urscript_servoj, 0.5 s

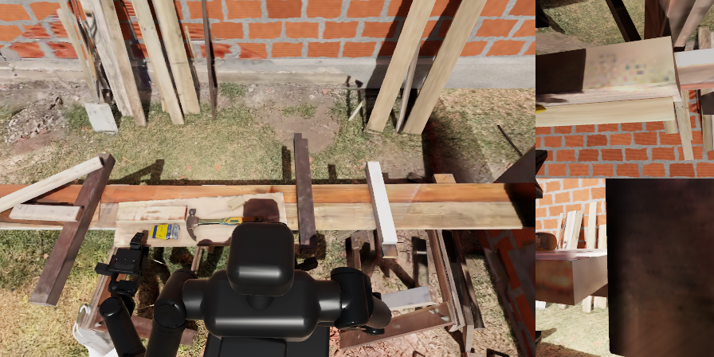R joints -1 -32 86 -122 -96 -72 -7, 319 -33 22, 96 25 -14, -14 -3 -99, 105. L joints 41 18 48 -101 116 43 -5, 313 510 20, 99 -5 -16, 15 -10 98, 105. Camera -179 -38 1210, 55 3 -83, 2 -100 -2
servoj([-0.0119, -0.5536, 1.5023, -2.1303, -1.6694, -1.2627, -0.1150]) # right
rq_move(0) # right
servoj([0.7194, 0.3219, 0.8417, -1.7569, 2.0306, 0.7440, -0.0889]) # left
rq_move(0) # left

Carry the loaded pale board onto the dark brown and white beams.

servoj([0.0487, -0.4763, 1.3992, -2.0402, -1.6843, -1.2336, -0.0175]) # right
servoj([0.6991, 0.3640, 0.7854, -1.6871, 2.0441, 0.7200, -0.1848]) # left
